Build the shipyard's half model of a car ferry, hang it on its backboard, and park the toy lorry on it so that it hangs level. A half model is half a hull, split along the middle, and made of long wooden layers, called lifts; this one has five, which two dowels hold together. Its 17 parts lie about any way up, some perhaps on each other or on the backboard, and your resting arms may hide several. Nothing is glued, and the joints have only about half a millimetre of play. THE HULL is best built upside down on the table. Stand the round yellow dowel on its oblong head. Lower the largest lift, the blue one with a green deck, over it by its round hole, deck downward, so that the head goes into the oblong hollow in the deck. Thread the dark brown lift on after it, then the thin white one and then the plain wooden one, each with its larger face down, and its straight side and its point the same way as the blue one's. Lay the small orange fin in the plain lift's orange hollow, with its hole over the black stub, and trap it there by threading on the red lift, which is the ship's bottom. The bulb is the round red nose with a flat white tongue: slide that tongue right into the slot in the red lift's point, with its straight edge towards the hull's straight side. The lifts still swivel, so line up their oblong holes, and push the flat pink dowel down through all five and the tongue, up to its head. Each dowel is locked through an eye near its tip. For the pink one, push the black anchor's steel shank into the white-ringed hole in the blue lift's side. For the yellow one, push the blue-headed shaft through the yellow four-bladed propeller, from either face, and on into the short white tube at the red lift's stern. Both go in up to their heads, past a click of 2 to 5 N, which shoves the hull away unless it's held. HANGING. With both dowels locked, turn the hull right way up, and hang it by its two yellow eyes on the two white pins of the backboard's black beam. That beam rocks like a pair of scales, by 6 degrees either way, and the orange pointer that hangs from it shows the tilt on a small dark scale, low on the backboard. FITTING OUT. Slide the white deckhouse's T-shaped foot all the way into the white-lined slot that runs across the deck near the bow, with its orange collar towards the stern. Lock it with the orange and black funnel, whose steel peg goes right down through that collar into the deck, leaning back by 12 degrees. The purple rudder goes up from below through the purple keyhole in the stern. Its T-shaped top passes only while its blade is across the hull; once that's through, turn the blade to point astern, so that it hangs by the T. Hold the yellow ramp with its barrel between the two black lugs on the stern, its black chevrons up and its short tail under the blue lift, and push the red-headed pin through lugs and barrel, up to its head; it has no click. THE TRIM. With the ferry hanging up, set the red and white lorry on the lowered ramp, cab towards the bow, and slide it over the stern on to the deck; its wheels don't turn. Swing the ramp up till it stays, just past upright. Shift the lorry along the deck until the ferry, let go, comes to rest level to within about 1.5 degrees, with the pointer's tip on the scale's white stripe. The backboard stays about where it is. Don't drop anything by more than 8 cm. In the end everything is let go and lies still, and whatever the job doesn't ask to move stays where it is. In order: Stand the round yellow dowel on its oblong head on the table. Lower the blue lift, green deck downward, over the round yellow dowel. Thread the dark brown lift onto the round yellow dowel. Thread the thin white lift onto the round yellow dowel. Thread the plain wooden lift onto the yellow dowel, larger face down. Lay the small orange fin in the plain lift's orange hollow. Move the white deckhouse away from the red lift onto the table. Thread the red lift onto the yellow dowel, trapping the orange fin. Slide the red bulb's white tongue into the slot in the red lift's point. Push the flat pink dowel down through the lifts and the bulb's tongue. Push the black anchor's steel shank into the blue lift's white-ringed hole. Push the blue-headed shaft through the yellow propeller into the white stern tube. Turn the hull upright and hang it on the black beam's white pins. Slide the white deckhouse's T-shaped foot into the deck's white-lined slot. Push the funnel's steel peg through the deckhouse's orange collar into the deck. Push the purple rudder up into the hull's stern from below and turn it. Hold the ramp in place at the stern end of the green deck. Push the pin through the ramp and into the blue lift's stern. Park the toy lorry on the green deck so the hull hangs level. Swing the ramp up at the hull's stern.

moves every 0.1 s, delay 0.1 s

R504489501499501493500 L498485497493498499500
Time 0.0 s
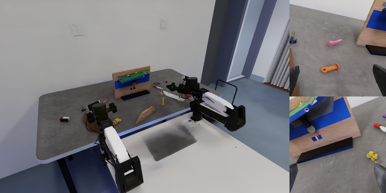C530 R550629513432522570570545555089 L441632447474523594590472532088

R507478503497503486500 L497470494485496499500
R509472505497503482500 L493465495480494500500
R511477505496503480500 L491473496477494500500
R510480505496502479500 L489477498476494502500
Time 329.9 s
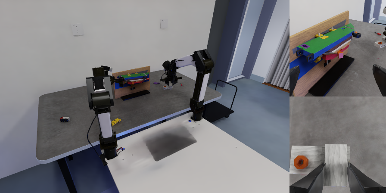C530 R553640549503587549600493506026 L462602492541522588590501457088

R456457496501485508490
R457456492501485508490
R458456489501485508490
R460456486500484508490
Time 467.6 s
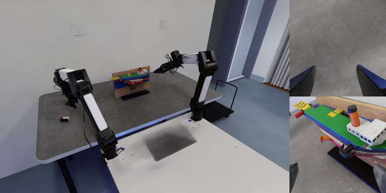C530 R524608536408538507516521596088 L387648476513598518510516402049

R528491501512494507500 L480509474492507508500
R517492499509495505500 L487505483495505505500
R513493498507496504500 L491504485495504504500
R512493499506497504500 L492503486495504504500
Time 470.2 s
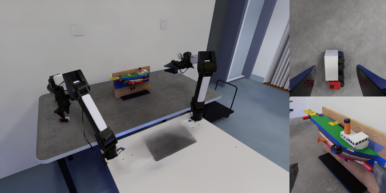C530 R540603538403523508508500600088 L377657460500600500496500400049

L499512503
L499511502
L498510502
L499509502
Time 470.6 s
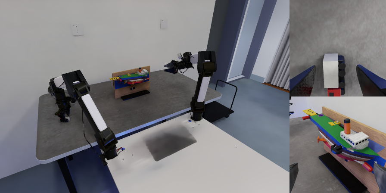C530 R540603538403523508508500600088 L377660460500600500496500400049

L499508502
L499508502
L499509502
L499509502
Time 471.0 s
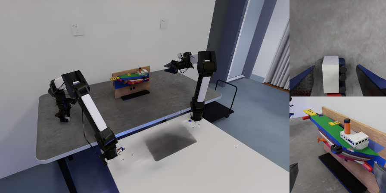C530 R540602538403523508508500600088 L377663460500600500496500400049

L499506502
L499503502
L500502501500500501460
L500502501500500501460
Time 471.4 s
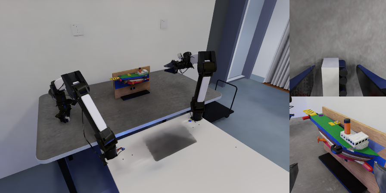C530 R540602538403523508508500600088 L377664460500600500496500400036

L499501502500500501465
L499500502501500501474
L499500502501500501474
L499500502501500500474
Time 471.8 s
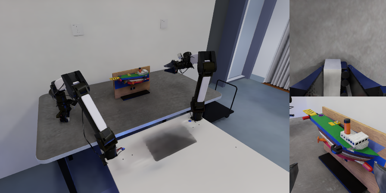C530 R540602538403523508508500600088 L376664460499600500496500400027

hold
hold
hold
hold
R487505494501497500483 L503493502
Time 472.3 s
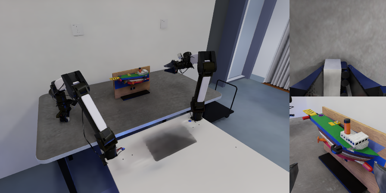C530 R540602538403523508508500600088 L376664460499600500496500400027

R474509488503494500482 L504485503
R467512486504493499490 L505480504501501500490
R478508493503496499500 L504484502
R479507490503497500500 L513487509503503499490
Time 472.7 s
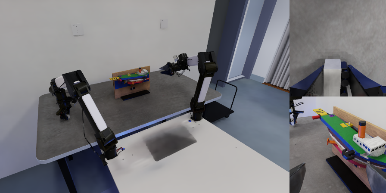C530 R530606532403523499498497600071 L377659462499600502495502400027

R474507485503496501500 L521486518504506498490
R469506481503495502500 L527483525506508498490
R478503489503498502500 L520488517505506498490
R480501487502498503500 L520489514505505498490
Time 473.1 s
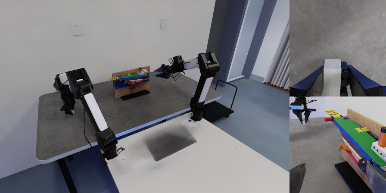C530 R520608525402521492491494599071 L385653470501600509487509401027

R478500480502497504500 L523489515505506498490
R474500474502496505500 L528486521507508498490
R482498484502498503500 L521489517506507498490
R485496483502498504500 L520489514505506498490
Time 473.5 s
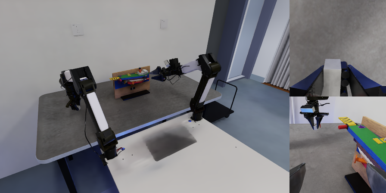C530 R512609516402516486484491598071 L394649476505599515479516404027

R484496476501497506500 L524488514505507498490
R481495469500495507500 L531485518507508498490
R486494480500498506500 L524489514506506498490
R490493479500498506500 L522489512506506498490
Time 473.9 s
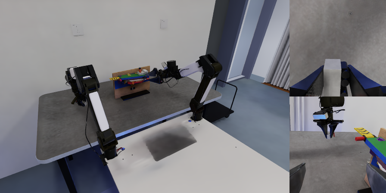C530 R506607505403510479478490597071 L404645482509597522471523407027

R491492473499497507500 L525488512506507498490
R490490466498495509500 L531484515507509497490
R493492478499498507500 L524488513506506498490
R496490478498497507500 L524489509505506498490
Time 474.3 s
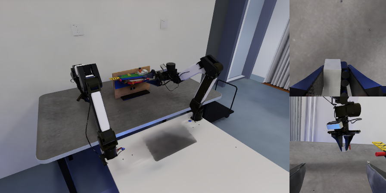C530 R503605494404501472472489595071 L414640486514595527464531412027

R498489472497496508500 L528488509505507497490
R499487465496494509500 L533484512507509496490
R500489477497497507500 L525488509506506497490
R500494492498500504500 L525488506505506497490
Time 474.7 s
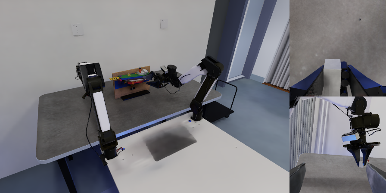C530 R503602482407491464465489593071 L424636489520593531457537418027

R499498501499502502500 L529486506506508497490
R499499503 L535483508507509496490
R499500503 L525488506506507497490
R499500502 L525489504505506497490
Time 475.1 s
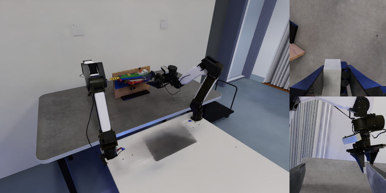C530 R503601481407490464465488593071 L435631491527590535451544425027

R499500502 L529486503506508496490
L537482504507510495490
L526487503506507496490
L525488501505506497490
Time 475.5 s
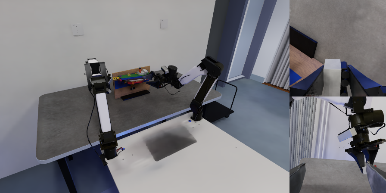C530 R503601482407490465466489593071 L446627492534586538446551433027

L529486499506507496490
L537482499507510495490
L525487500505507496490
L524487498505507496490
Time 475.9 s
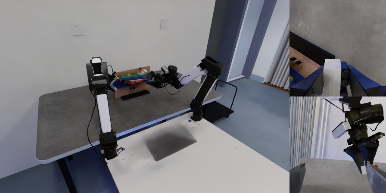C530 R503601482407490465466489594071 L457622491542582539442557442027

L529485496506508495490
L537481495507510494490
L526487497505507496490
L524487495505507496490
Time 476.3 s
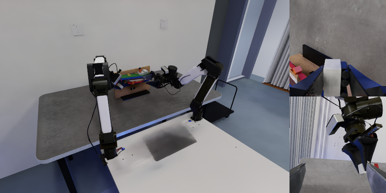C530 R503601482407490465466489594071 L467617489550578539440563451027

L528486492506508495490
L535481490507511494490
L524486494505507495490
L523487492505507495490
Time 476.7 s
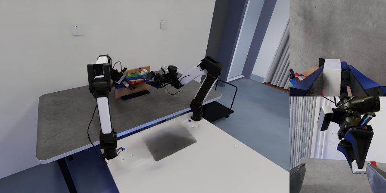C530 R503601482407490465466489594071 L477612486558572537439569461027

L527485488505509495490
L532481486506510494490
L523486489505507495490
L518489491504506495490
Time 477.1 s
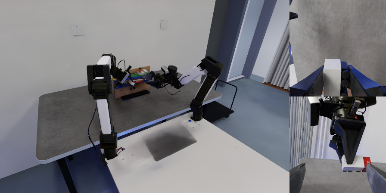C530 R503601482407490465466489594071 L487607481565567535439574471027

L516489491503506496490
L516489491503506496490
L514491491503505496490
L511492493503504497490
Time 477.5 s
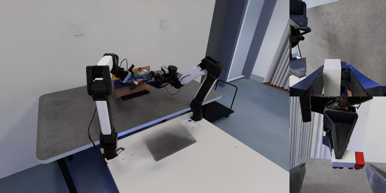C530 R503601482407490465466489594071 L492605478570564532440577477027

L509493495503503497490
L508493496502503497490
L508493496502503497490
L508493496502503498490
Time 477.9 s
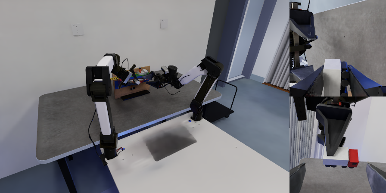C530 R503601482407490465466489594071 L495604476572562530441578480027

L508493496503502498490
L505494497502502498490
L503495499
L502496500
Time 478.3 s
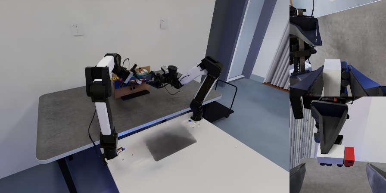C530 R503601482407490465466489594071 L496603475574561530442579482027

L501496500
L501496499
L501496499
L501497500
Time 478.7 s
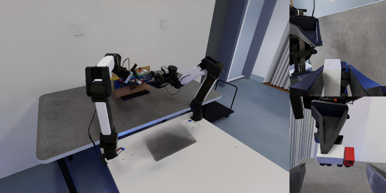C530 R503601482407490465466489594071 L497602475574560530442580483027

hold
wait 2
R492499497498501499500
R486499494496502499500
R484499495496503499500
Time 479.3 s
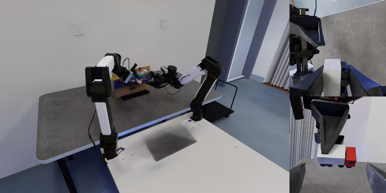C530 R500601480407489466467491594071 L497602475574560530442580483027

R488500498497503499500
R490500499
R491500499
R492500499
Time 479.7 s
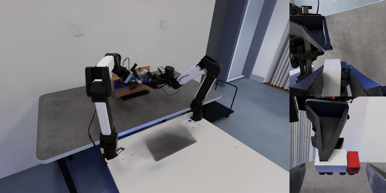C530 R496600479406489468469493595071 L497602475574560530442580483027

R492500499
R492500498
R492499498
R494500499
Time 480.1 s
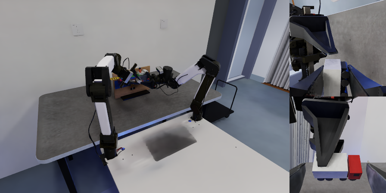C530 R494600478406489468469494595071 L497602475574560530442580483027

R496501500
R498501501
R499501501500500499460
R499501501500500499460
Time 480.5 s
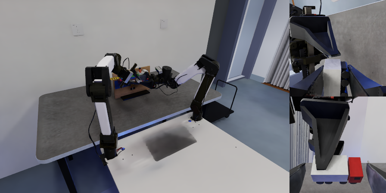C530 R493600478406489469469494595056 L497602475574560530442580483027

R499501500501500500460
R500501499501499500460
R500501499501499500460
R500501500501500500460
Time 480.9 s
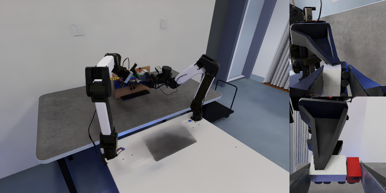C530 R493600478406489469469494595054 L497602475574560530442580483027

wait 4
L500500500500500500514
L500500500500500500513
L500500499500500500511
R500497500
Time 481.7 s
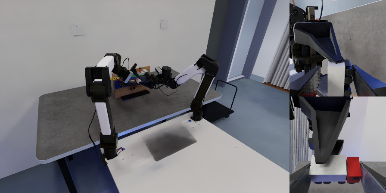C530 R493601478406490469469493595054 L497601475574560530442580484039

R500496500
R500497500
R500497501
R500497501
hold
